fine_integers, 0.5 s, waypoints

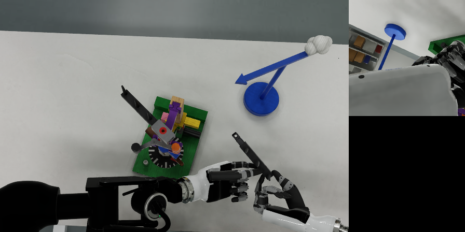R 316 -185 184, 84 15 -51, -36 88 -33, 17, tips -42 133 182, -43 172 195, -48 131 147, -67 136 137, -87 143 129. L 325 -168 181, 25 -90 37, 37 -27 -89, 24, tips 18 112 196, 17 171 199, 28 130 154, 49 134 148, 71 139 144. Camera 195 9 956, 30 2 -96, 6 -100 0
31581,-18505,18352,-5914,20277,-1275,1687,-4162,13320,18216,-4270,17237,19507,-4756,13119,14717,-6743,13557,13711,-8731,14308,12949,32543,-16842,18138,137,15463,-21915,2406,1767,11184,19565,1652,17120,19938,2764,12963,15399,4907,13356,14842,7066,13882,14441

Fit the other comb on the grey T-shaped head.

31597,-18523,18345,-5927,20272,-1270,0,-4163,13311,18220,-4272,17224,19506,-4756,13119,14717,-6743,13557,13710,-8731,14308,12949,32648,-17348,18324,167,15451,-21927,2631,1768,11188,19564,1655,17038,19930,2760,12963,15385,4907,13355,14841,7066,13882,14441
